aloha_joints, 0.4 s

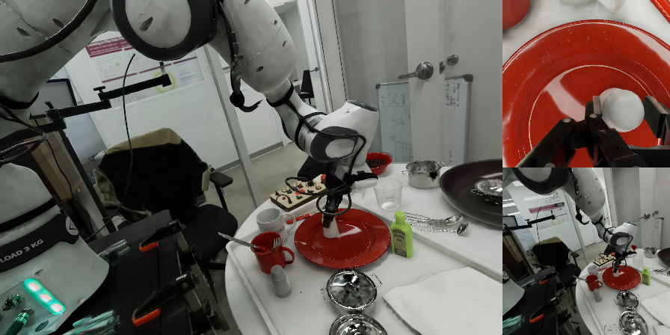R joints -16 69 16 -85 -1 136 46, 600 48 60, -24 29 -92, 78 63 0, 46. Camera 246 -479 507, 29 89 -34, 88 -39 -28
[-0.272, 1.199, 0.285, -1.480, -0.012, 2.373, 0.803, 0.51]

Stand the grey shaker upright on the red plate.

[-0.292, 1.119, 0.296, -1.557, 0.000, 2.380, 0.800, 0.70]
